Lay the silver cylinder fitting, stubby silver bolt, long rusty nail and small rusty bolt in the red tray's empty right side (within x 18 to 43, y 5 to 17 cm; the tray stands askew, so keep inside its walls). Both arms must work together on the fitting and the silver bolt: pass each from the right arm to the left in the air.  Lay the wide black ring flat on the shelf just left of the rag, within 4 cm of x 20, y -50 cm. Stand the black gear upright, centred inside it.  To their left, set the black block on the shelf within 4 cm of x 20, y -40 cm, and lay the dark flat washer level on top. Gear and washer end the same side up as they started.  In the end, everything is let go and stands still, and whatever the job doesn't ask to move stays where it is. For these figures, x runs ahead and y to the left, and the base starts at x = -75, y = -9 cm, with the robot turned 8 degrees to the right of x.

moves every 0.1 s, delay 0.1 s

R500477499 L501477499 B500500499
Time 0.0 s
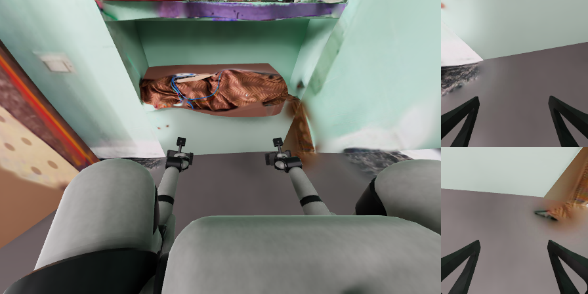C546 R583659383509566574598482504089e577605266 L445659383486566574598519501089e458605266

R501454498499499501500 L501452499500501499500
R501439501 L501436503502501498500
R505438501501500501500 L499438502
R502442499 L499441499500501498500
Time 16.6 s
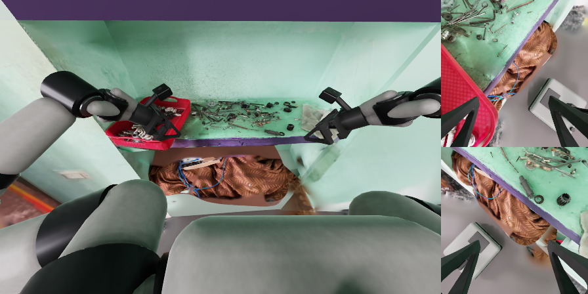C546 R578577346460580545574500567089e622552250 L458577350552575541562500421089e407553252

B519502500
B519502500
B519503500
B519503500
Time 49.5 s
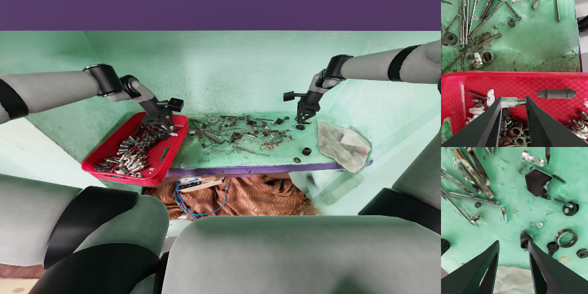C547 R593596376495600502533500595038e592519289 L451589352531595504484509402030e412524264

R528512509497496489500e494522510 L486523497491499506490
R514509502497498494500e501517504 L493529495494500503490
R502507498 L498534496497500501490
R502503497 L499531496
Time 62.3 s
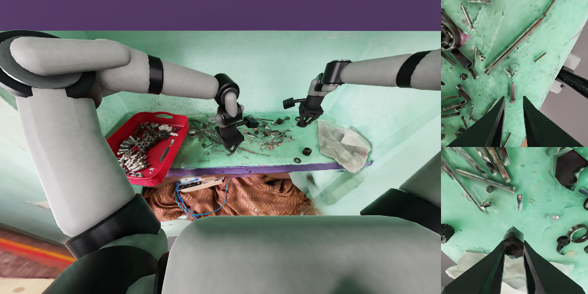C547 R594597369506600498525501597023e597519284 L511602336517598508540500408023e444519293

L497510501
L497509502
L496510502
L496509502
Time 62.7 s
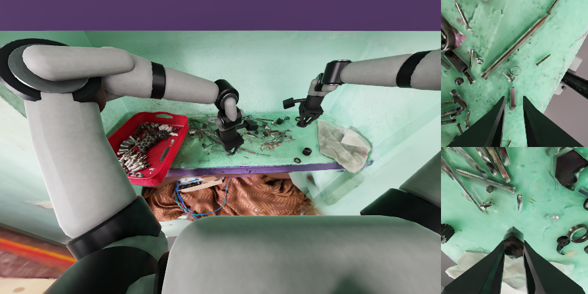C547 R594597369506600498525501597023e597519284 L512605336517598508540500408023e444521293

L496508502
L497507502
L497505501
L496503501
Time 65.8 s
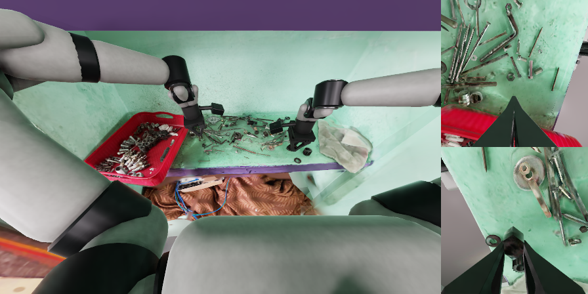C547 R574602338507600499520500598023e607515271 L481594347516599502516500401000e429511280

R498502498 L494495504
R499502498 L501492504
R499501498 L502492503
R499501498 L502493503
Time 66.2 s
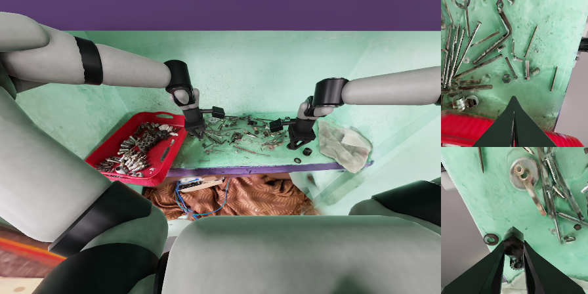C547 R574601338507600500520499598023e607515271 L481596346515599500514498401000e430512280

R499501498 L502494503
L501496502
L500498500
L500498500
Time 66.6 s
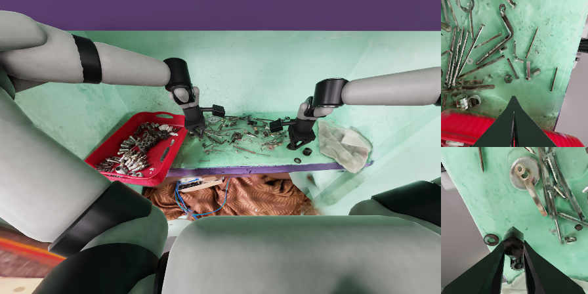C547 R574601338507600500520499598023e607515271 L481594347516599501514499401000e430511280

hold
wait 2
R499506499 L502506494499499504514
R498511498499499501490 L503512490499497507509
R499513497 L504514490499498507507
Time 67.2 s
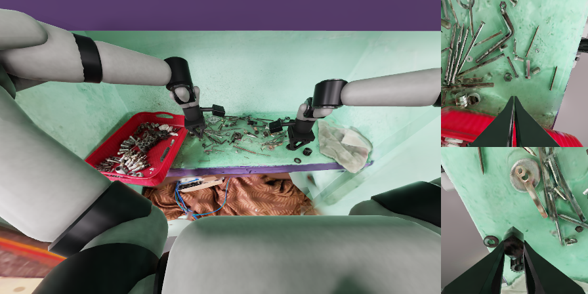C547 R573603338507600500520499598023e607515271 L481594347513599502516500401005e430511280

R499508499 L503515489499498506508
R500505500 L502513490499498505508
R500503501 L503510492499499504506
R500502501 L502509494499499504500
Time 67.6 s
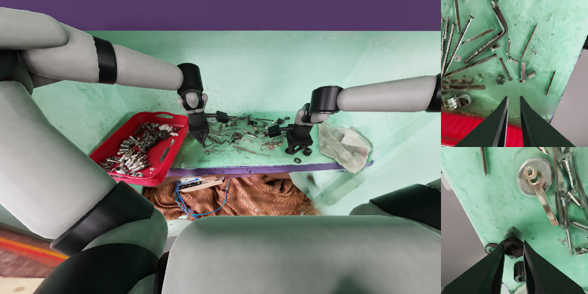C547 R573606337507600498519501598023e607517272 L482598343505600501519500402015e433511283

R500502502 L502509494499499504500e502507505
R500501502 L501508494499499503500e501508505
R500501502 L500508495
R500501502 L500505498
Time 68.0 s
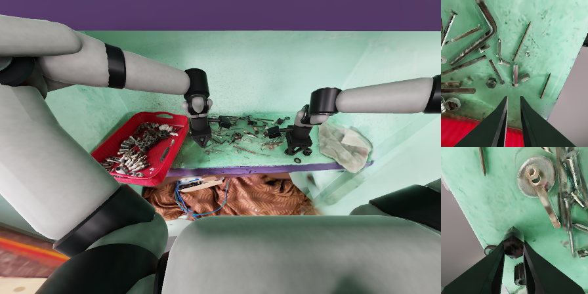C547 R573607337507600498519501598023e607518272 L483601341501600500520499402016e435513284

R500502502 L500503499
R500501502501499500514 L500502499
R500499502501499500513
R499499502500499500510
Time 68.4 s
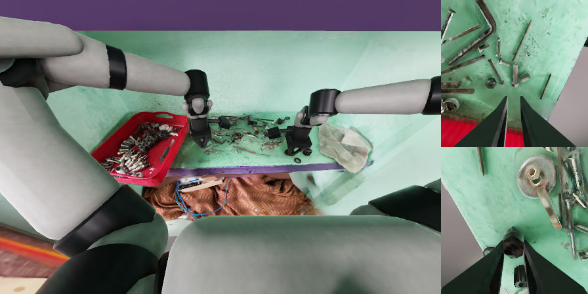C547 R573608337507600498519500598029e607518273 L482601341501600500521499402016e435513285

R500498502
R499499501
hold
hold
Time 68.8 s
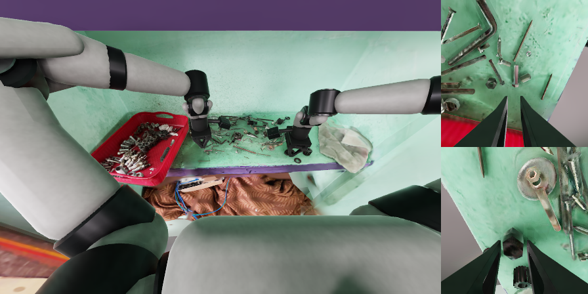C547 R573608337507600498519500598034e607518273 L482601341501600500521500402016e435513285

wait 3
L500506499500500501500
L500512499
L500514498
L500510498
L500505499
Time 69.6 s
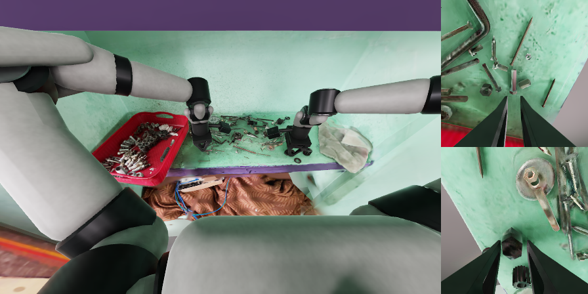C547 R573608337507600499519500598034e607518273 L482606340500600500520500402016e435515286

L500505500
L500506500
L500506500
L500505501
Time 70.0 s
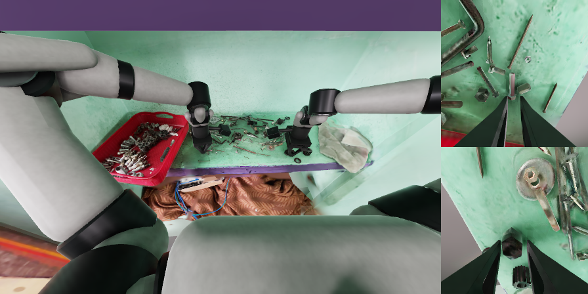C547 R573608337507600498519500598034e607518273 L482608339499600500520500402016e435517287

L500505502
L500504502
L500504501
L499504501
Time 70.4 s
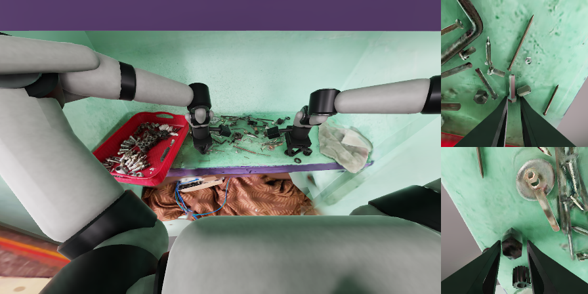C547 R573608337507600498518500598034e607518273 L483609339499600499521500402016e435517287

L499503501
L499503501
L499504501
L499504501
L499503501
L499504501
L499504501
L499503501
L499504501
L499504501
L499502501
L499501501
L499502501500500500490
L499502501500500500490
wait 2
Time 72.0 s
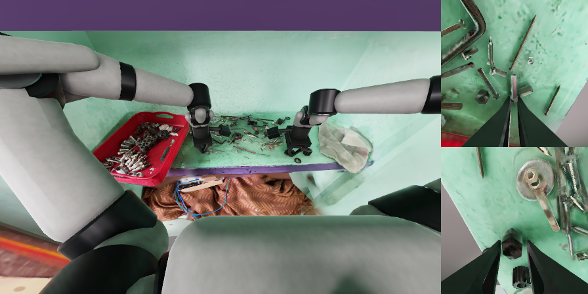C547 R573608337507600498518500598034e607518273 L483609340499600500521500402008e435517287

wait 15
L500493499
L500486499
L500487500
L499490502
L500495500
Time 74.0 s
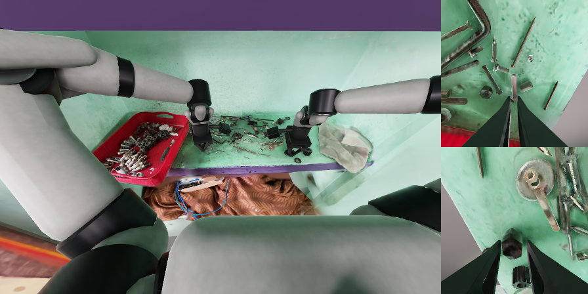C547 R573608337507600498518500598034e607518273 L483607340499600500521500402008e435516287

L500496500
L500496500
L500496500
L500496500
L500497500
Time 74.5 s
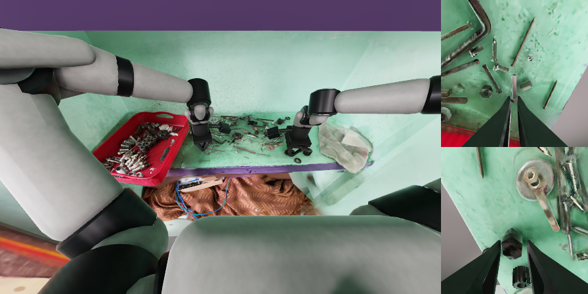C547 R573608337507600498518500598034e607518273 L483606340500600500521500402008e435516286

L500498500
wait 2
R501484500 L500483500
R501468500 L500467499
R501472501503506501500 L489464508502503500500
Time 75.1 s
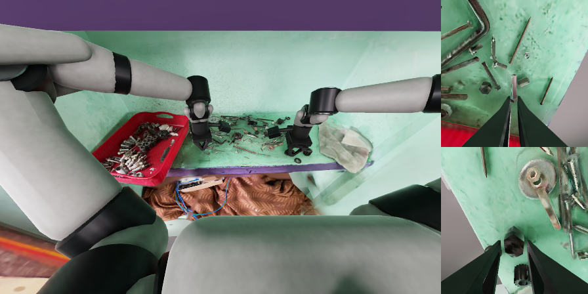C547 R573605337506600497519502598034e607517272 L482603340500600499521499402008e435514285

R502487498503512502500 L479471514502506499500
R502502491500513503500 L476481513501506499500
R503503492501513503500 L475487513500507499500
R502499494502514503500 L472491516500509498500
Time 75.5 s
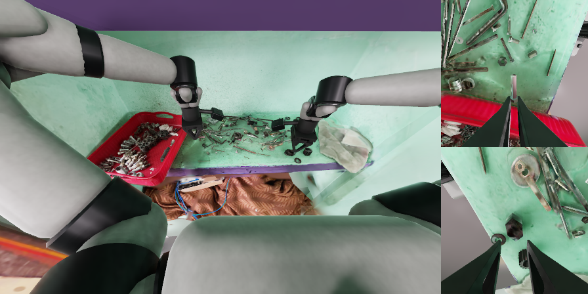C547 R574601336504600499532500595034e609517269 L475593344501600500514500401008e431508279

R502499495501513502500 L471493516501506498500
R503500495501513502500 L472495517501506498500
R504500494502515502500 L470495519501508498500
R504500493501513502500 L470497518501506499500
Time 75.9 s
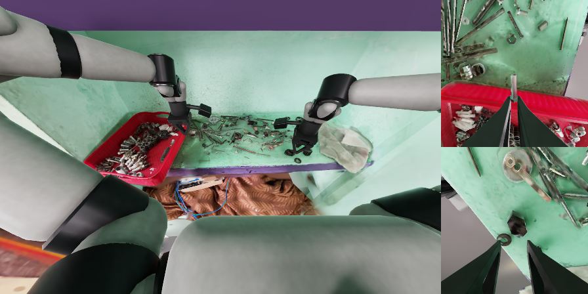C547 R574600334501600501549498587034e611521268 L464591350503600499501499400008e427509276

R504501493501513503500 L471498517501507499500
R503500494501514503500 L470499518500509498500
R504500494501513502500 L468501516500506498500
R504502492501515502500e504507495 L473514512500505499500
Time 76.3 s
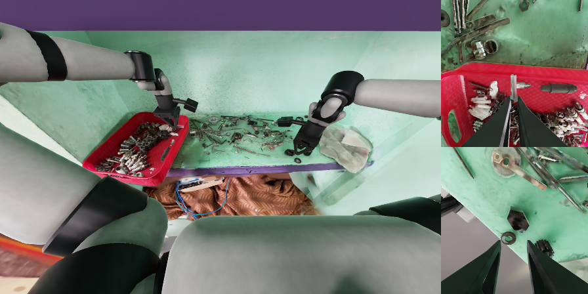C547 R575600332498600503564498577034e613527266 L453590357505600500490500400008e424512275

R504501492501516503500e505505494 L479522510500505499500
R504498495501512502500 L483522506499503499500
R504497498502510501505 L491521503
R503499494500510501505 L497519502
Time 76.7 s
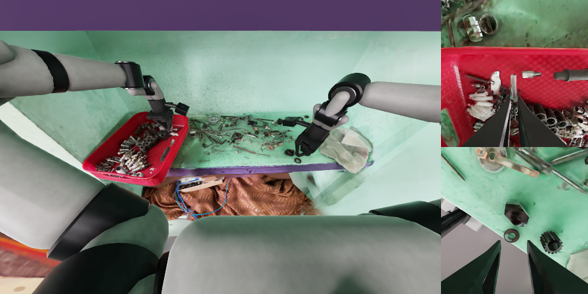C547 R577601330496600506577499564035e615530264 L445596360507600498485499401008e423517277

R503501494500509502500e503491496 L498518503
R503499496500507501500e502485496 L499516501
R501494499502505500500 L498512502
R498492503503503501500 L498507503
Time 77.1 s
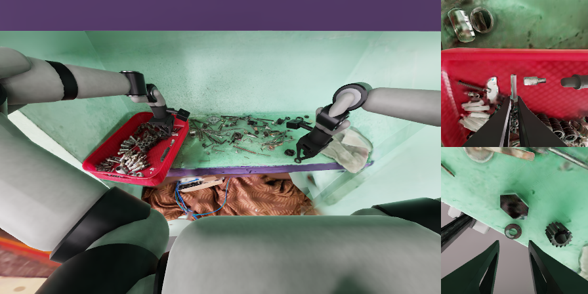C547 R578602327495600506584501554038e616529263 L445602360507600498484499401008e423519278

R499497500e499487499 L498506503
R499499498e498483501 L498507503
R498494500 L499508502
R498493503 L499507502
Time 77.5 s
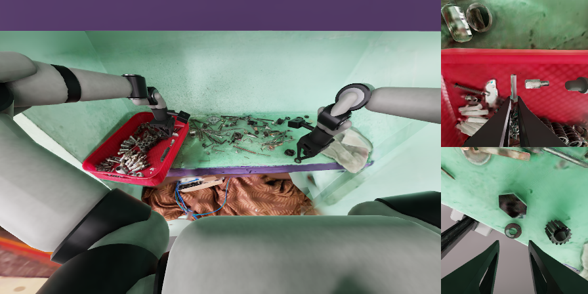C547 R578602327494600507586501552038e616526262 L445605360507600498484499401008e423520279

R499498500 L499506503
Re496485502 L498505503
Re496485502 L499504503501500501509e504496504
R500495501 L499502503501500501509e504495503
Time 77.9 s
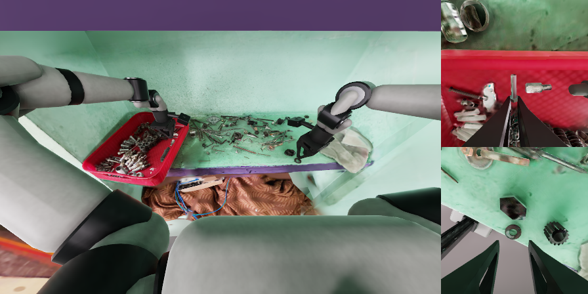C547 R578602327494600507586501552038e615524262 L445607360507600498484499401009e423521279

R499495503 L499500502501500500507
L499500501
L499500501
L499499502
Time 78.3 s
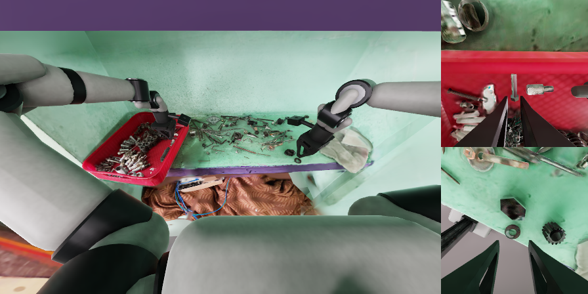C547 R578600328495600508585500552038e615522263 L445608360506600498484499401016e424521280

L499499501
L499500501
hold
hold
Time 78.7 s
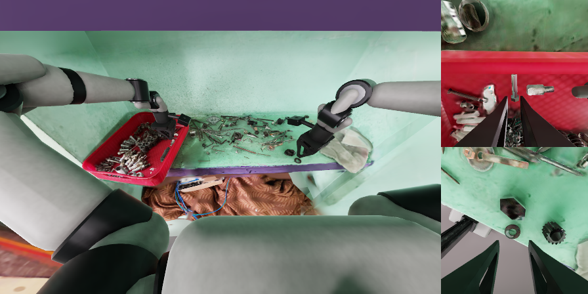C547 R578600328495600508585500552038e615522263 L445608360507600498484499401016e424521280

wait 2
R499507499
R498513499
R499516498
R500513498499500499500e496493506
R501509499e495490506
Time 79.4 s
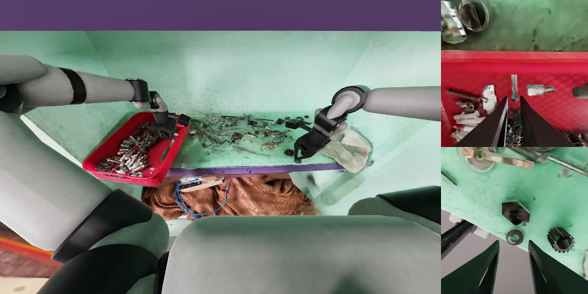C547 R577605328494599508585501552038e614522264 L445608360507600498484499401016e424521280

R501505500
R500504502
R500506501
R500507500
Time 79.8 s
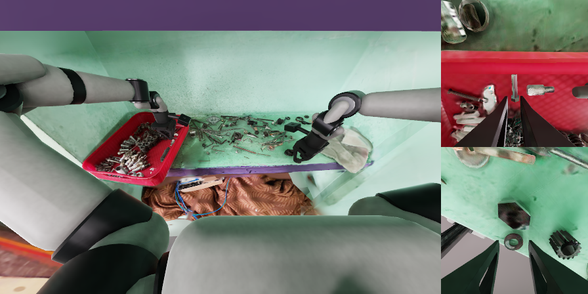C547 R577608328495600508585500553038e613520265 L445608360507600498484499401016e424521280

R500506499e496494504
R500503499e496493503
hold
R500501501500500500483
